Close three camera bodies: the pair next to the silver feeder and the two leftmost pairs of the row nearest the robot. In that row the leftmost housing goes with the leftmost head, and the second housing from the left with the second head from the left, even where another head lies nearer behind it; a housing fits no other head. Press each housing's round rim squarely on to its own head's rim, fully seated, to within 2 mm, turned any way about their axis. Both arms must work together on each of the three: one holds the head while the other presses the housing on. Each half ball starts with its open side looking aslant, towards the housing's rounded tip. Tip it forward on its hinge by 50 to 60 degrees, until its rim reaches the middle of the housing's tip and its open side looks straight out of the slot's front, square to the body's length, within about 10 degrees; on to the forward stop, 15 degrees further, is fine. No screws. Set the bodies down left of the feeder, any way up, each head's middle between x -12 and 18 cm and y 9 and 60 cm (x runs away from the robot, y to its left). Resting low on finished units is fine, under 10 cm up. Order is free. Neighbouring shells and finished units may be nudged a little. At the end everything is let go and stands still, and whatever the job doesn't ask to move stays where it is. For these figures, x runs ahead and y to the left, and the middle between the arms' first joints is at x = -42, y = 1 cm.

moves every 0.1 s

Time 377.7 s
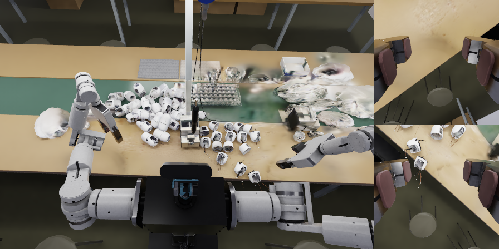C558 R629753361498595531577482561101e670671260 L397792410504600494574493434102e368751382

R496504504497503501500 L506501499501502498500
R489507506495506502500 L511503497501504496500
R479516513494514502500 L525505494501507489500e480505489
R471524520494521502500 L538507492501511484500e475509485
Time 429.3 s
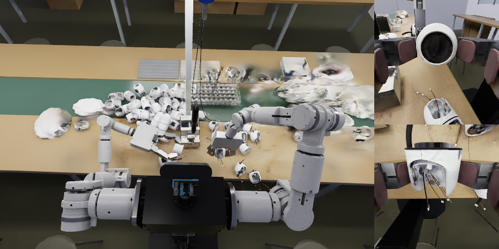C558 R557824395496600507600504497042e604653352 L494806394594520473472500404047e397804347

R472483494506468503490
R468490493506467503490
R465495492505467503490
R463499491505468503490
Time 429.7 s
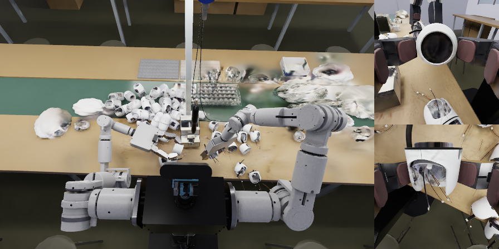C558 R544820392488599511589506545042e608653352 L494806394594520473472500404047e397804347

R463500491505468503490
R462500490506466503490
R461501490506465503490
R462500491505469502490
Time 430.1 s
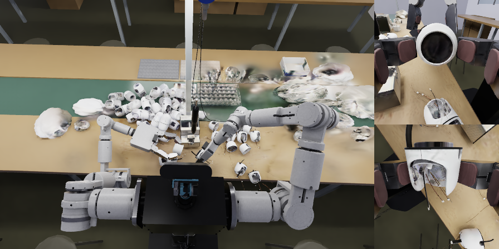C558 R528820388479597510555503583042e609658358 L494806394594520473472500404047e397804347

R463499494504473502490
R465497499503481502490e495516517
R467497501501488502490
R471496503501493501490
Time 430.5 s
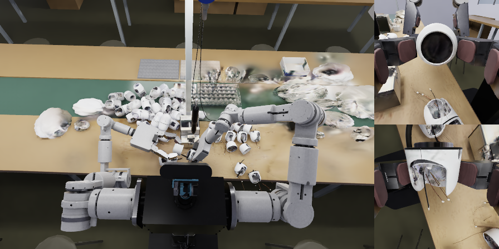C558 R514819388474596508532500595042e607663365 L494806394594520473472500404047e397804347

R475496505
R483497504
R490498503
R496499501
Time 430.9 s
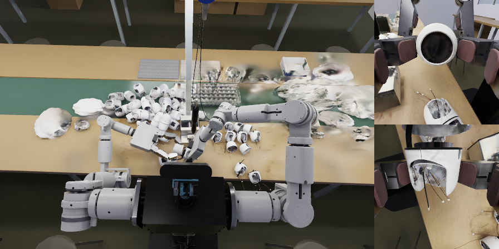C558 R508818390474596509530500595042e602665366 L494806394594520473472500404047e397804347

hold
hold
hold
R499498501499500499490
R498497502499500497490
